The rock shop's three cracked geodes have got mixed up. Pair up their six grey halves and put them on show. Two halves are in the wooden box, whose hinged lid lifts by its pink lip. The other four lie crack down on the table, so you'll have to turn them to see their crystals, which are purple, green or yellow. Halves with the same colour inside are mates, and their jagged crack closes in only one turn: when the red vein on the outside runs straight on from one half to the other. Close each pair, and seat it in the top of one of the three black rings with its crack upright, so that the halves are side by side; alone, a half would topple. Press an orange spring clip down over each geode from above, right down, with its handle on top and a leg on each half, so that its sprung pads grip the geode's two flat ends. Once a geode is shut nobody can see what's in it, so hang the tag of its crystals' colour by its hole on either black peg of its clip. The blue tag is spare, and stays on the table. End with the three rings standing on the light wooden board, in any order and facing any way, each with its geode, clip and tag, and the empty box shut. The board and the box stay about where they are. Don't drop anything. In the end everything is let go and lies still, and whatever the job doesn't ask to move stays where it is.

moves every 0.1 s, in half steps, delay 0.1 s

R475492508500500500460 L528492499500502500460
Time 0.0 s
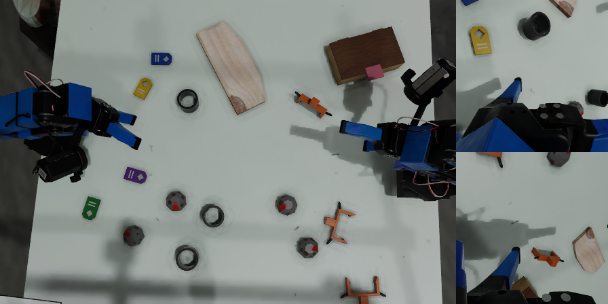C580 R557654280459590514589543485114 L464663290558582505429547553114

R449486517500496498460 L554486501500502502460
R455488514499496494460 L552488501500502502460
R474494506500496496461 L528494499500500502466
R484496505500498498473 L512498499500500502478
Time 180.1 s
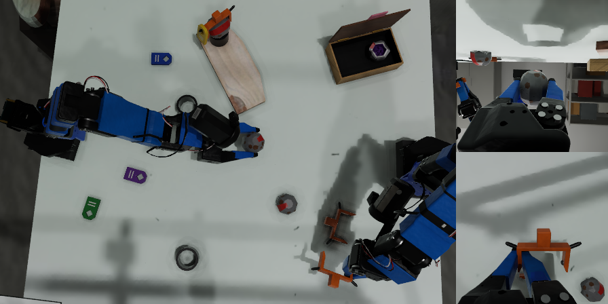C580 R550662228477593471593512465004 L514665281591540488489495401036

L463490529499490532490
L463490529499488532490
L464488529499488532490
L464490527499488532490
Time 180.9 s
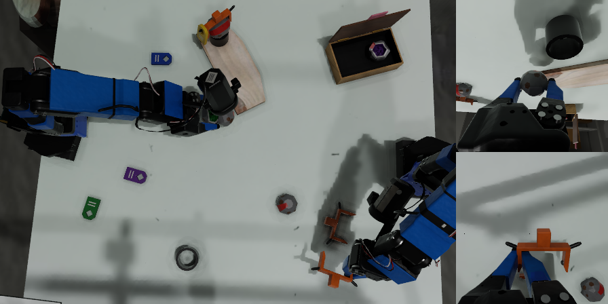C580 R550662228477593471593512465004 L496665293556583500510494401036

L466488527497484530490
L466488527495484529490
L468488527494482527490
L470488527494482527490
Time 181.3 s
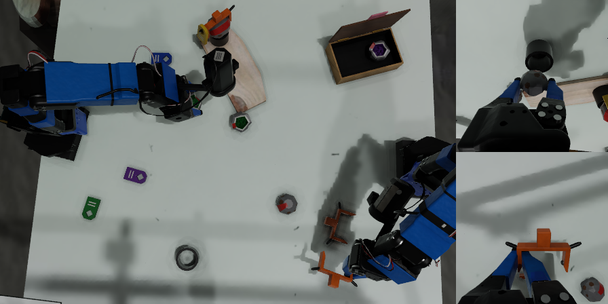C580 R550662228477593471593512465004 L487663299534594503522495403036

L468492525493482529490
L466496525491482531490
L483496516495488516490
L487494511495490512490
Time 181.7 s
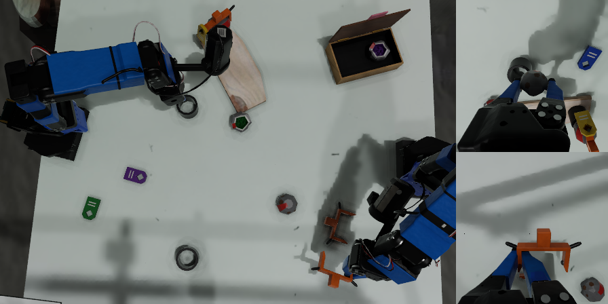C580 R550662228477593471593512465004 L481662305513599501535497406036

L481494514494488519490
L481496516493486517490
L491496509497492508490
L493496507499494506490
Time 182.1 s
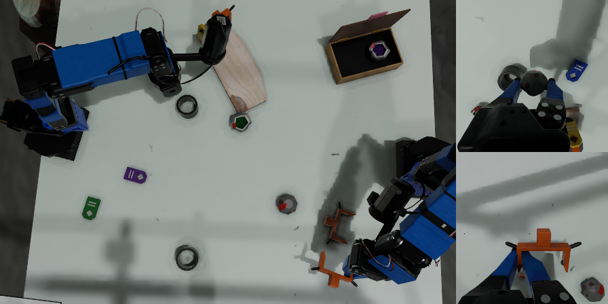C580 R550662228477593471593512465004 L477661307501600498542498409036

L491498509497492508490
L489498509497492510490
L491496507497492510490
L491496509497492508490
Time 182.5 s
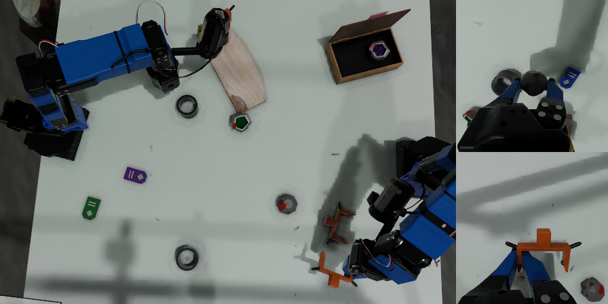C580 R550662228477593471593512465004 L475661309494600495547499412036

L493498509497492506490
L496498504498496504490
hold
hold
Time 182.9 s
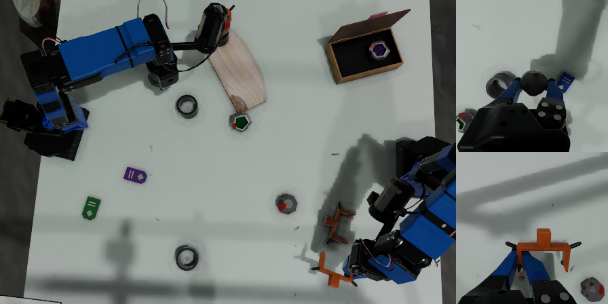C580 R550662228477593471593512465004 L473661310489599493550499413036

hold
hold
hold
hold
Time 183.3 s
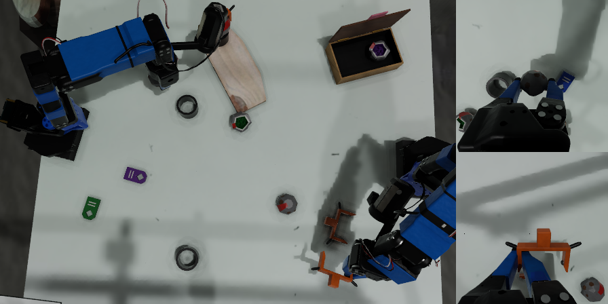C580 R550662228477593471593512465004 L473660310489599493550499413036

hold
R519512490509488493496 L515500491505510488490
R538524478519478486496 L530500479510520477490
R544530474525474484496 L536500473509526471490
R540528474523474488496 L538500472509524469490
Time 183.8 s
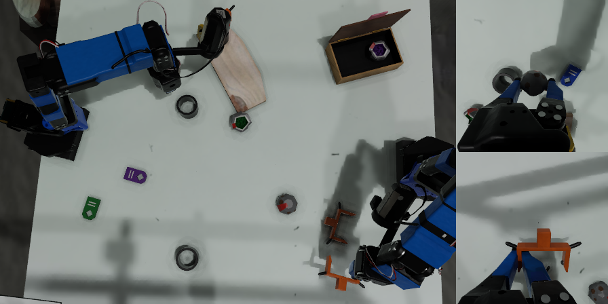C580 R554665226485596477596509474004 L477661308498600497544498410036

R540528476523476488496 L538500472509522469490
R542530478523476488496 L537500471509522469490
R538530478521476490496 L537500471507522467490
R534528481521478492496 L537498471507522467490
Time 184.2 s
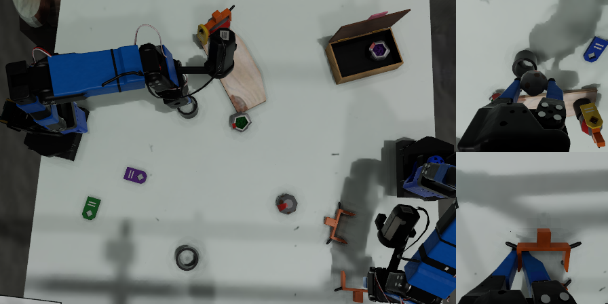C580 R562670221496600492600503492004 L484661302521598502530496405036

R523524486512486495496 L537498469507520467490
R511522489504494500496 L541496468505520465490
R503522494 L539496468505520465490
R502524496 L539496466505520463490
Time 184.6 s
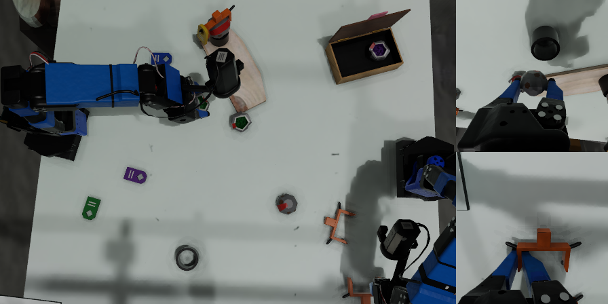C580 R566675219499600499600501500004 L493661297545590502517494402036

R502516500 L539498466503518466490
R502506500 L537498467503516466490
R502502498 L537502467503516466490
R502502498 L535506465503516468490
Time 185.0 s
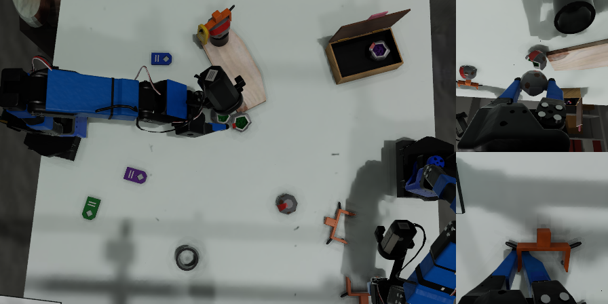C580 R566677219499600499600501501004 L502659290568573498504493400036

R502504498 L537504465501516466490
R502502498 L539506462501514464490
L537512463501514464490
L537512465499512464490
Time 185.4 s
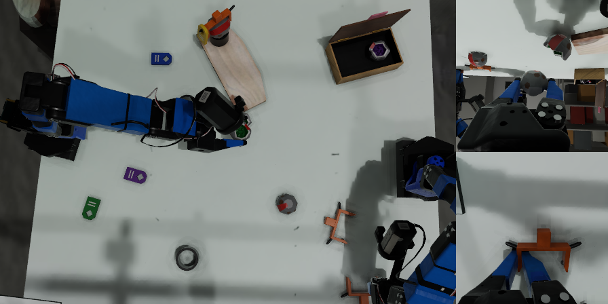C580 R566678219499600499600501501004 L510661284584554491493494400036

L539512464499512464490
L543508464498512460490
L524500476500508474490
L520500480500506478490
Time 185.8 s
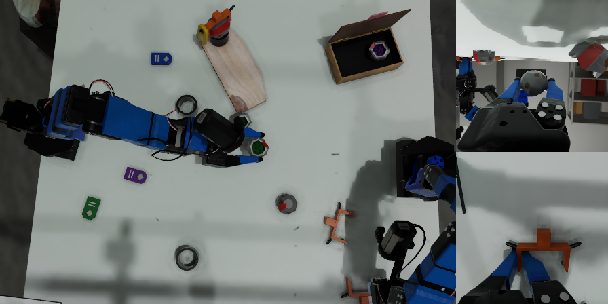C580 R566678219499600499600501501004 L517666278592535485486494401036

L526502476499506472490
L524506474500508476490
L514496483499504484490
L511492487499504486490
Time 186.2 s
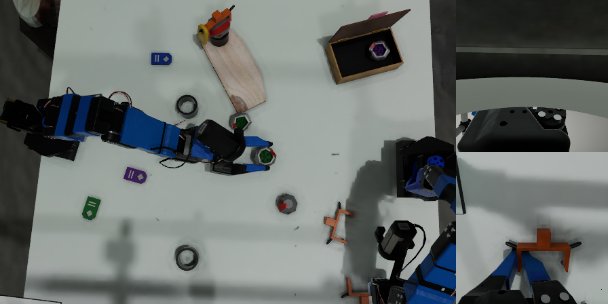C580 R566678219499600499600501501004 L521669275596523482482495402036

L509502487501504488490
L507506489501504490490
L503504490499502492490
L503500490499502494490
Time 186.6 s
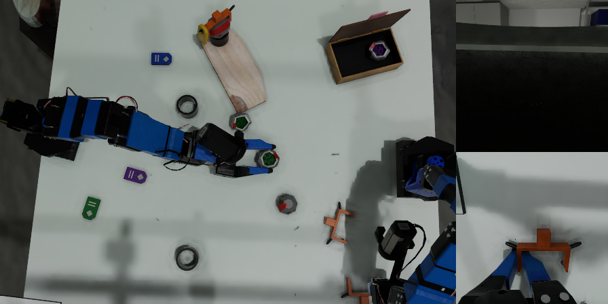C580 R566678219499600499600501501004 L522672274596519481481496402036

L503502494
L501506494
L501502494
L501494494501502494490
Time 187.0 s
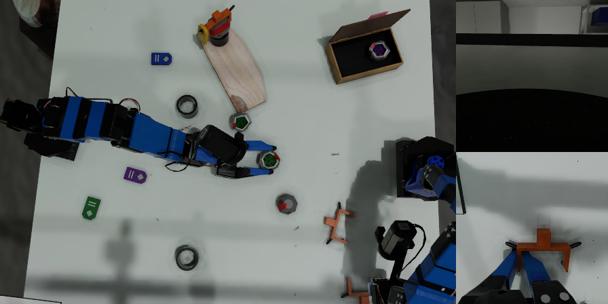C580 R566678219499600499600501501004 L523673273597518481481496402036

L499492492
L501492494
L499496494
L499494494
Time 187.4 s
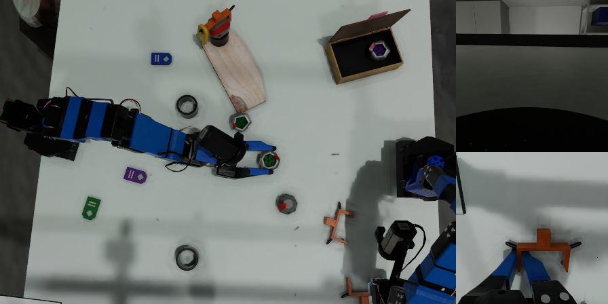C580 R566678219499600499600501501004 L523674273597517480481496402036

L499494494
hold
hold
hold
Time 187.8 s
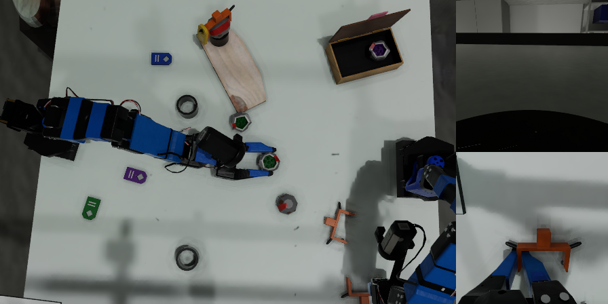C580 R566678219499600499600501501004 L523673273597516480480496402036

hold
R500500500500500500514 L500500500500500500514
R500500500500500500513 L500498500500500500511
R500500500500500500510 L500498500500500500509
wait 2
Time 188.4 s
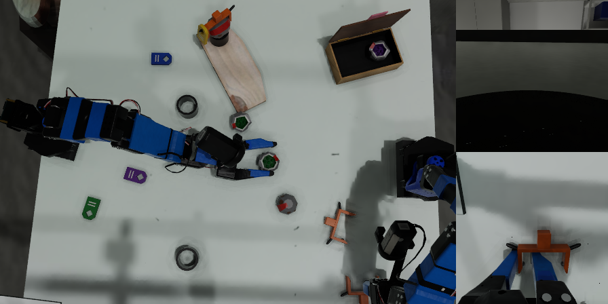C580 R566678219499600499600501501016 L523672273597515480480497402046

L500504500
L500504500
R504500502 L500504498
R506500501500496500500 L497502494
R504498504 L499500494
hold
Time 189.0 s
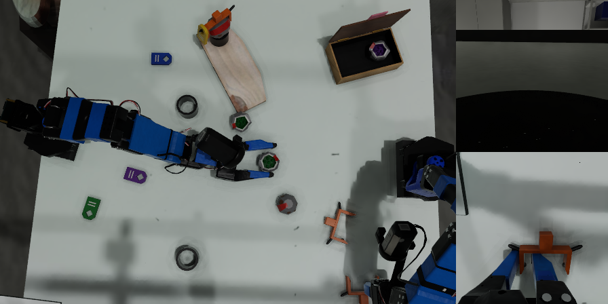C580 R567678218499600499600501502016 L523672272597515479479497402046

hold
hold
R500470500 L472480505
R500438498 L445458511500500502500
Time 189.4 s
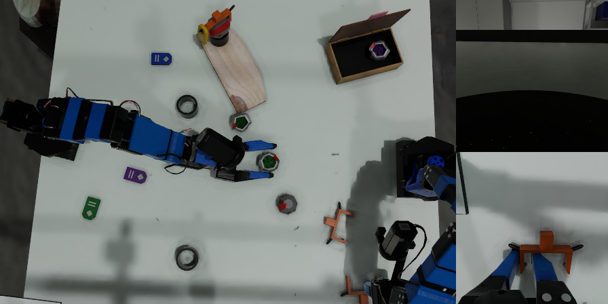C580 R567677219499600499600501502016 L522671272597515479479497402046

R500448498486500503500 L459472508
R500468498475500508500 L482500504
R503476506473500508500 L483502516513498509500
R500472502469500509500 L475506530523496514500
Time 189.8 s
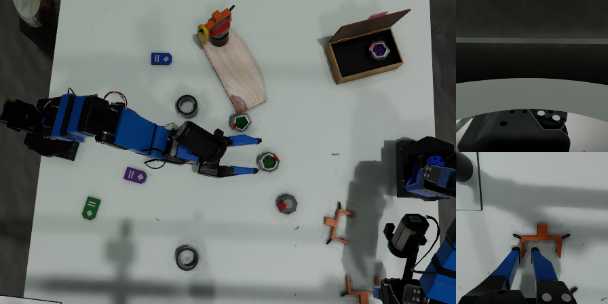C580 R567667218495599487600505502016 L515667273596517479479498402046

R500470502469500509500 L471504535528496516500
R500470502469500509500 L467508537530496519500
R500484502482500506500 L465502535530498517500
L463506535528498520500
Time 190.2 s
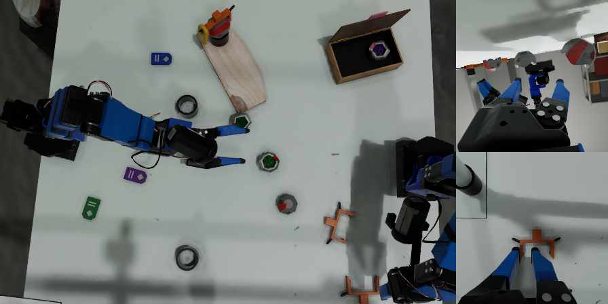C580 R567662218489593466599512500016 L509666279594530484478517404046

L465504535528498520500
L465504533528500520500
L478504522515500513500
L482504518511498511500
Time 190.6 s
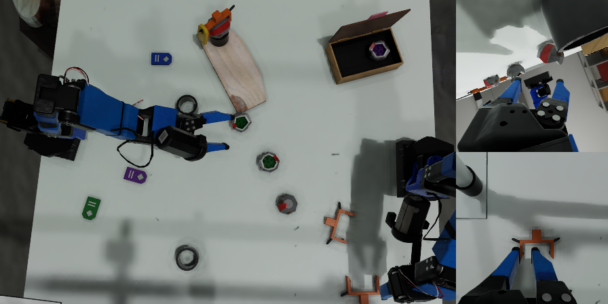C580 R567661218489593465599512500016 L502666285590543491475533409046

L478502522515500513500
L478504520515500513500
L482504518511500511500
L491504513505498508500
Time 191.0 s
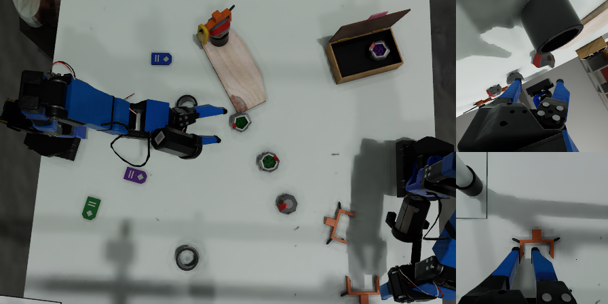C580 R567661218489593465599512500016 L499666288587550495472541413046

L493502511505498506500
L487502513507500507500
L485502513507498507500
L485504513507498509500
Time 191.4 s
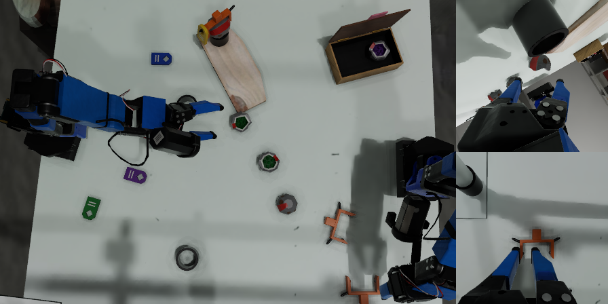C580 R567661218489593465599512500016 L497666290585553497470544415046

L489502513507500507500
L493502509
L497504506
L497504506
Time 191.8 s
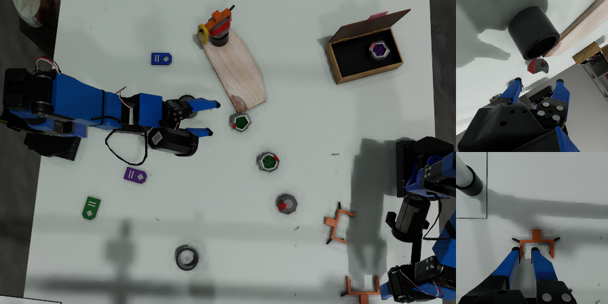C580 R567661218489593465599512500016 L495666291583555499468546417046

L497504506
L496504504
L498504504
L498502502
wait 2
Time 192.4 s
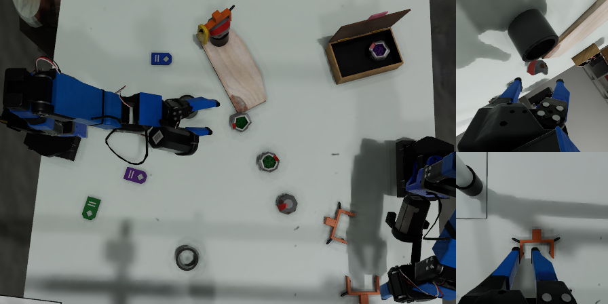C580 R567661218489593465599512500016 L495666292583556500468546417046

hold
L524504502499500514500
L545504504500500524500
L538494503499500510500
L524496500499500506500
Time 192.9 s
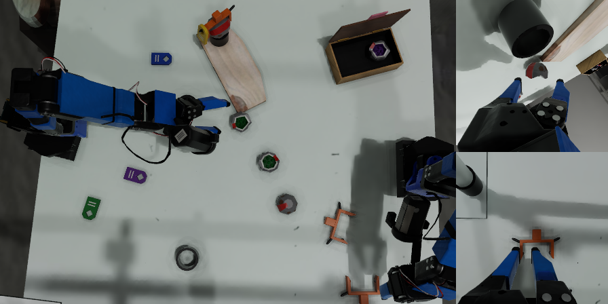C580 R567661218489593465599512500016 L500667292576565500464542417046

L522502500499500508500
L524504502
L522508500500500496500
L520512500
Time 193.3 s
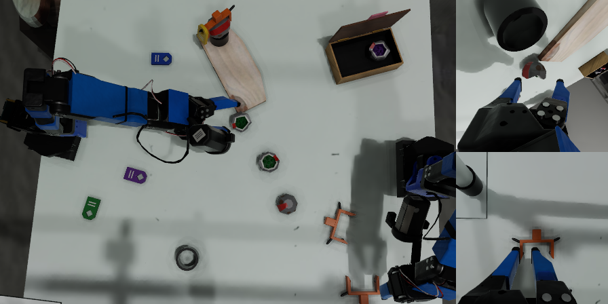C580 R567661218489593465599512500016 L504668292573569500462540417046

L518512500
L516504501
L514504501
L516504501
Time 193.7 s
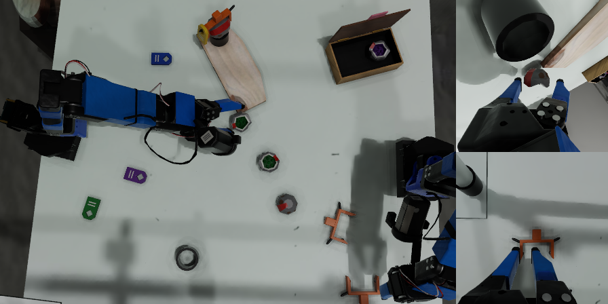C580 R567661218489593465599512500016 L506672292572569500461540417046

L516506501
L514502501
L510500501
L512500501
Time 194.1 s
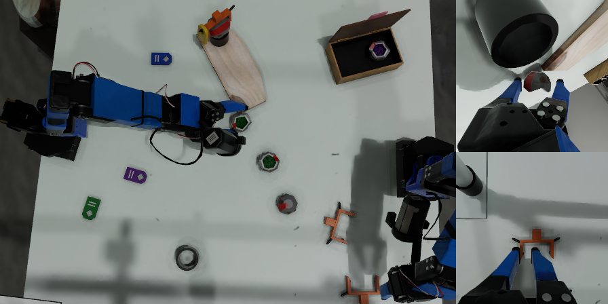C580 R567661218489593465599512500016 L507673292572569500461540417046

L510500499
L508496499
L506494499
L506496499
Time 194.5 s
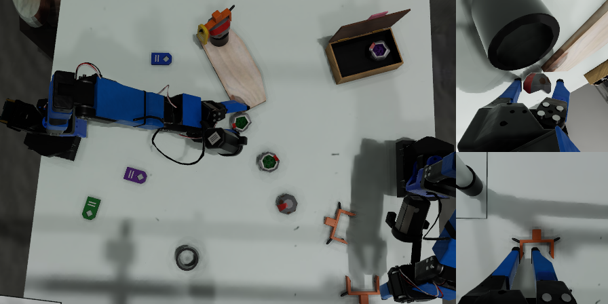C580 R567661218489593465599512500016 L508674292572569500461540417046

L506496501
L506496499
L504496500
hold
hold
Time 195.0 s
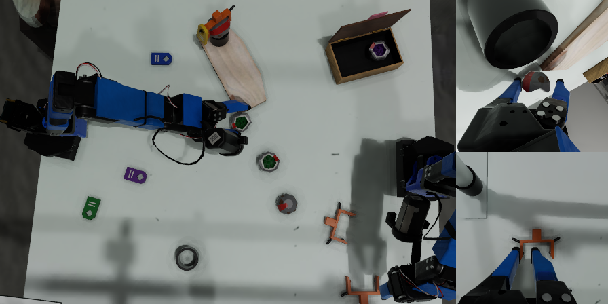C580 R567661218489593465599512500016 L509674292573568500462541417046

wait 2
L500500502500500500495
L498502504500498502495
L500500504500498502495
L498502502500498502495
L498502500500500502495
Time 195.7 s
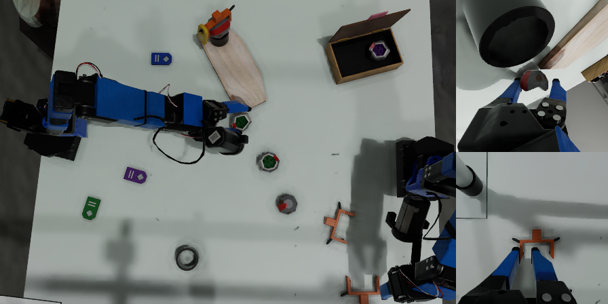C580 R567661218489593465599512500016 L509673293574567500463541417040

L498502500500500502495
L498502500500500502495
L498502502500500502495
L498502500500500502495
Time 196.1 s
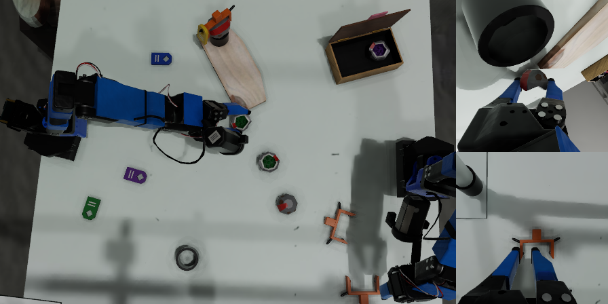C580 R567661218489593465599512500016 L509673293574567500463541417035

L498502500500500502495
R470494505497502506530 L500480502500500500465
R441490513493506515530 L500460502500500500465
R429486516491508517519 L504448500500500496465
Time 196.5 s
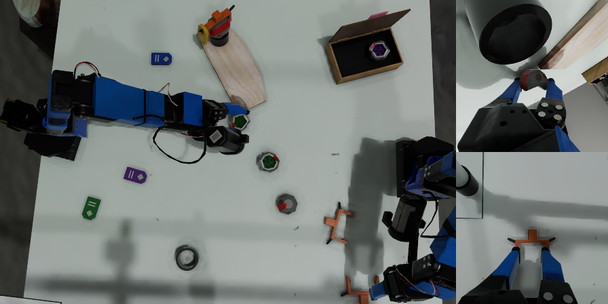C580 R563661219486592463599515499034 L509672293572569500462540417035

R455492512497506510505 L506462499
R455492516497506512500 L501480490502504496490
R440488524496506518500 L498480480504510496490
R432486530498508520500 L496478476503512494490
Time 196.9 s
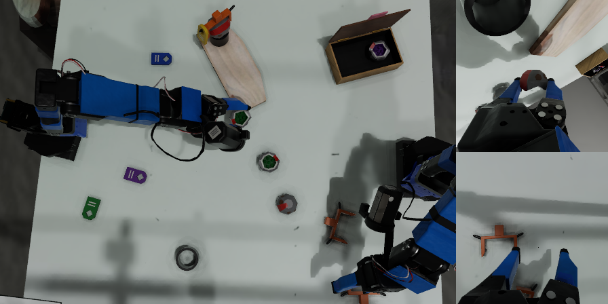C580 R552658222474588461597526495045 L509666293573568500462541417035

R437488536500508520500 L496488482522526498490
R439486540500510520500 L501494492540538498490
R441488541504510520500 L504494496542540496490
R444488545504510520500 L502494496542538496490
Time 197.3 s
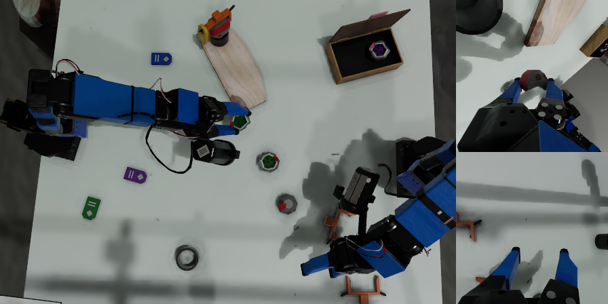C580 R539655229459583462591540490045 L508664291573568499447556436035

R446488551506510520500 L500496496542538498490
R449488553508510521500 L502492498542538496490
R469492533505506512500 L504492496524522496490
R475496536507506509500 L504492496524524496490
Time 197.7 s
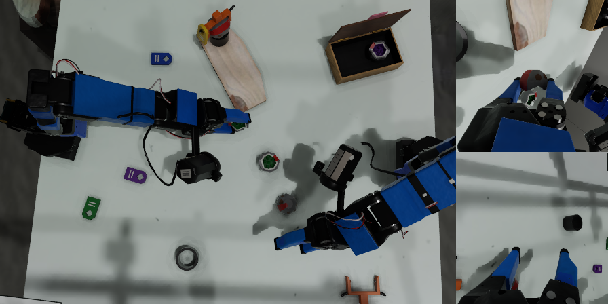C580 R528653238446578468584553486045 L508665290572570500433569471035

R465494553511508515500 L504490498540536496490
R461494562511512515500 L504492498542538496490
R465492561513512515500 L504492498542538496490
R466488563515512515500 L504492500544538496490
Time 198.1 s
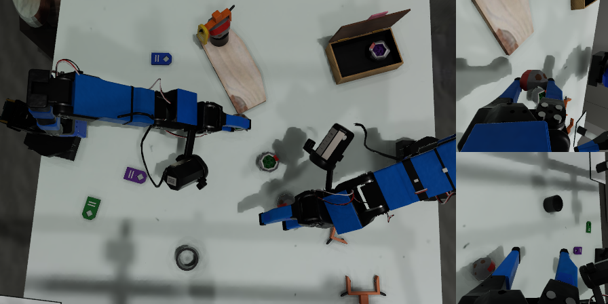C580 R521651249436573477576563486045 L508664290572570501431571509035

R468486563514512517500 L504492502542538496490
R474488567516512517500 L504492502544538496490
R478490570519512512500 L504492500544540498490
R480492566517512511500 L504492500540536496490
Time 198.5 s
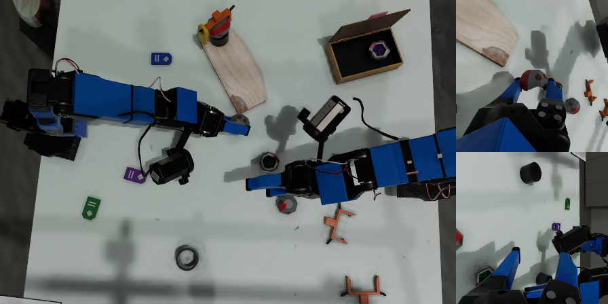C580 R516648262426567491567573488045 L508664290572569503440561552035

R486492568517512509500 L506488499542538496490
R488490571521514508500 L504490500546540498490
R490490567519514510500 L506490501542536496490
R493496539511508505500 L506490501550544495490
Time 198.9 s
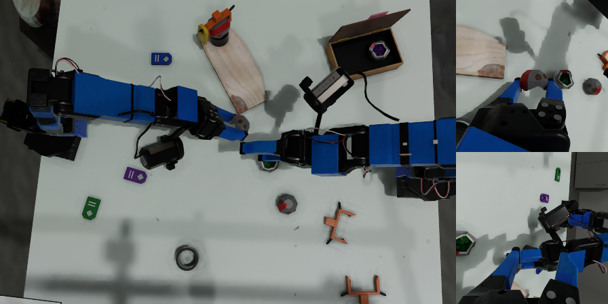C580 R513645276421561506561579493045 L508664290573569504460538584035

R497502512 L506490499560556499490
L502468480539542492490
L501450466515524487490
L499452462507520487490
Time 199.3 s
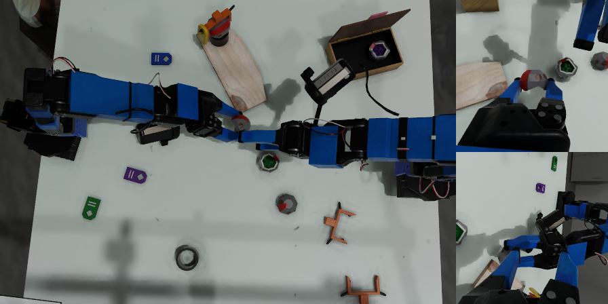C580 R513645279420560509559580494045 L509660288576565504488508599035

L496480476504512496490
L498480482503510494490
L498472480505512491490
L500470480503510492490
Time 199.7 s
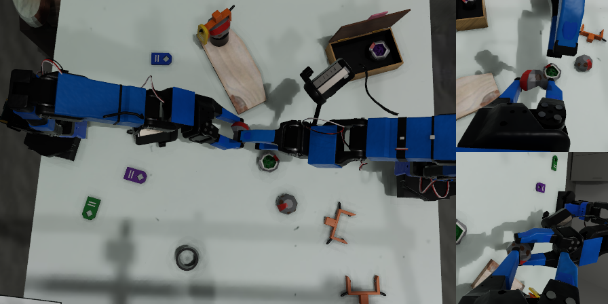C580 R512645279420560509559580494045 L508654284579561499497505600035

L501478484503508494490
L501480484503508492490
L501478486503508492490
L501480486503508494490
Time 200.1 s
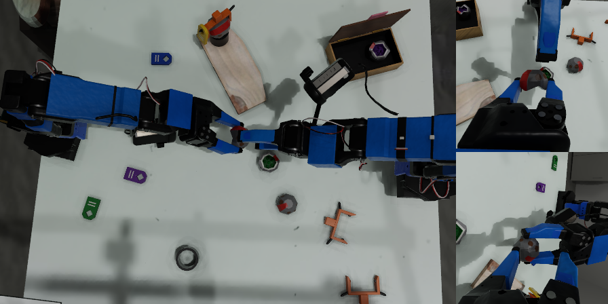C580 R512645279420560509559580494045 L508651282581559497501503600035

L501480486501506494490
L503476488501506492490
L503480490501506492490
L503486492501504494490
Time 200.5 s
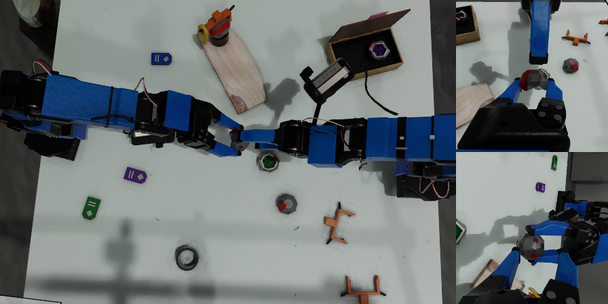C580 R512645279420560509559580494045 L508650280581558496504502600035

L503488492
L503488492
L501490494
L501490494
